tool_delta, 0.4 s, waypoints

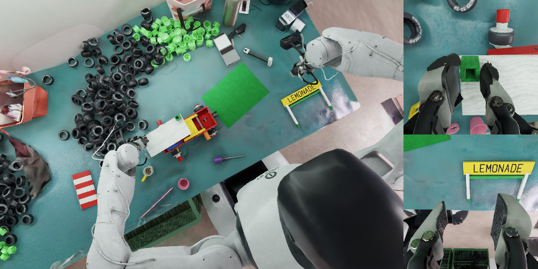R 376 1009 291, 0 100 0, 88 0 48, 50. L -258 1127 26, 8 94 33, 85 -24 48, 20. Camera 1265, 0 100 4, 100 0 0

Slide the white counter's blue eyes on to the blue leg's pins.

R500500500500500500501 L499498508500500500480
